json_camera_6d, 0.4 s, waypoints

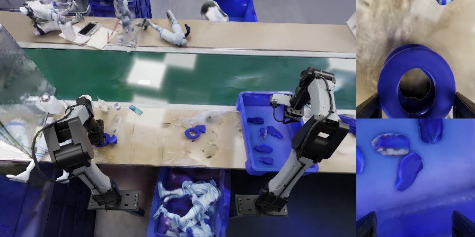R 490 -14 901, -2 51 86, 32 -81 49, 70. L -375 96 962, 0 51 86, -23 -84 49, 67. Camera 922, 1 -50 -87
{"right": {"position": [0.490, -0.014, 0.901], "rotation": [-0.948, -0.284, 0.145, 0.318, -0.811, 0.491], "gripper": 0.070}, "left": {"position": [-0.375, 0.096, 0.962], "rotation": [-0.972, 0.204, -0.116, -0.235, -0.837, 0.495], "gripper": 0.067}}

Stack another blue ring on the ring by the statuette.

{"right": {"position": [0.490, -0.014, 0.900], "rotation": [-0.948, -0.284, 0.145, 0.318, -0.811, 0.491], "gripper": 0.070}, "left": {"position": [-0.375, 0.096, 0.963], "rotation": [-0.973, 0.203, -0.114, -0.233, -0.836, 0.497], "gripper": 0.098}}
